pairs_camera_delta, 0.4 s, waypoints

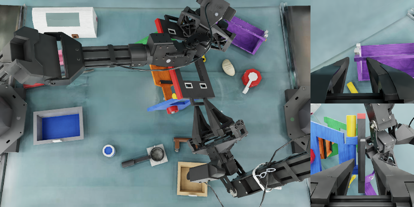R 116 11 668, -43 -90 7, 61 -35 -71, 26. L 168 -245 764, 47 -62 63, 84 53 -11, 25. Camera 783, 0 -26 -97

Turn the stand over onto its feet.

R: position x=-4 y=-1 z=-1 rotation rx=-0.6 ry=-0.9 rz=+0.1 grip=-1 | L: position x=-1 y=+1 z=+4 rotation rx=-0.2 ry=+0.2 rz=-0.2 grip=+1
